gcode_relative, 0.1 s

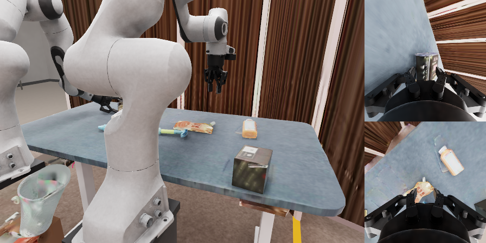R 639 -247 191, 0 0 -100, -54 -84 0, 48. L 661 336 41, 57 -64 -51, 34 -37 86, 60. Camera -355 -527 393, 86 38 -33, 41 -91 0

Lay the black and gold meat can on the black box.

T2 G91 G1 X3.8 Y-3.7 Z1.9
